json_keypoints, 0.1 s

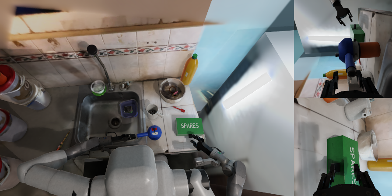R 218 -339 242, 73 53 -43, 53 -4 85, 41. L 259 39 275, 9 -100 -1, -2 1 -100, 40. Camera 42 -45 1238, 45 -2 -89, -8 -100 -2
{"right": {"points": [131.2, -402.9, 294.4, 202.2, -337.9, 216.5, 234.8, -340.2, 268.2]}, "left": {"points": [248.2, 158.4, 276.0, 258.2, 39.0, 245.2, 259.4, 38.7, 305.1]}}

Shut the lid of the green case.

{"right": {"points": [131.2, -402.9, 294.3, 201.8, -337.9, 215.8, 235.1, -340.3, 268.7]}, "left": {"points": [248.0, 160.2, 281.3, 258.2, 40.8, 250.9, 259.1, 40.6, 310.7]}}
